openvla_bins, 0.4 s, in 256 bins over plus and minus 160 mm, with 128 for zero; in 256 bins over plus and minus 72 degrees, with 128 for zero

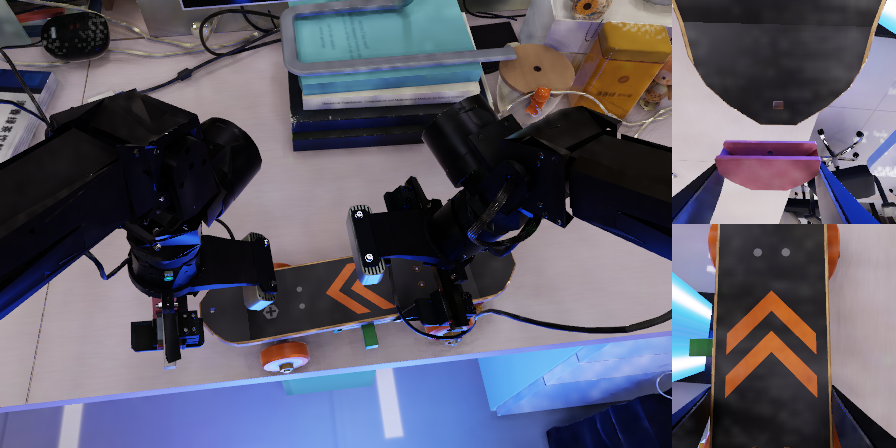R 64 63 576, -49 50 71, -19 -86 48, 80. L -177 85 532, -27 52 81, 21 85 -48, 62. Camera 605, 0 -49 -87

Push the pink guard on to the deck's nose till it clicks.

128 128 128 128 128 128 114 134 133 129 127 127 132 59
